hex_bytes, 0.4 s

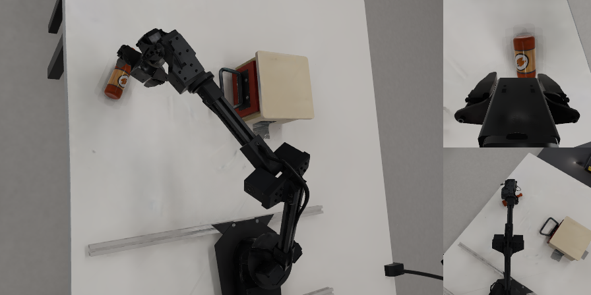R 223 697 256, 0 100 4, -90 -2 44, 55. Camera 766, 50 85 15, 86 -51 0

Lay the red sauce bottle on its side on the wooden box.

85C8779BA80282B73903F
